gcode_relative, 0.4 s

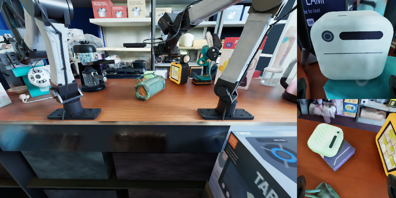R 324 -87 190, 74 16 -66, 22 -97 1, 98. L 189 660 193, 40 89 -23, 91 -41 0, 97. Camera -418 -10 279, 90 2 -43, 2 -100 -1

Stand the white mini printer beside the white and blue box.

T1 G91 G1 X0.0 Y0.0 Z0.0 A0.0 B0.0 C0.0 S97.8
T2 G91 G1 X0.1 Y0.3 Z1.4 A0.4 B-0.2 C-0.1 S98.2
